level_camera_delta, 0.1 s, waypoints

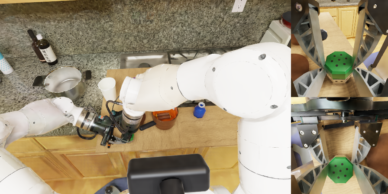R -91 668 363, -23 97 6, 23 -1 97, 43. L -98 692 365, 86 46 -20, -22 0 -97, 42. Camera 722, -2 76 65, 100 3 0

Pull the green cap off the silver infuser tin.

R498467499500499501457 L497503501501498502493
